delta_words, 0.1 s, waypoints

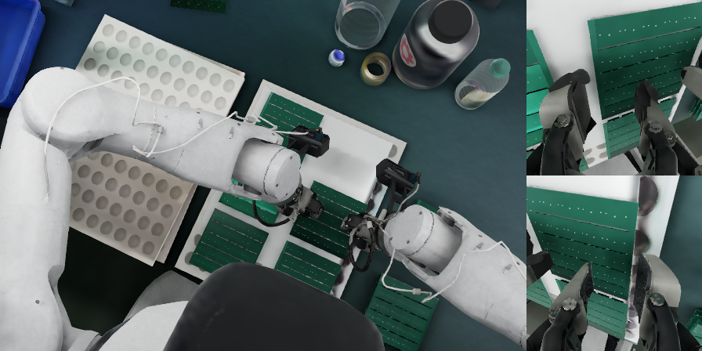R 168 1216 90, -34 93 16, 84 38 -38, 37. L 80 1216 128, 34 93 -16, 83 -38 -40, 38. Camera 1255, 0 99 15, 100 0 0

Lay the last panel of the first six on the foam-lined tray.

R right 4 up 16 near 2 tipaway 0 close 1 L left 2 up 16 away 4 tipaway 0 close 1
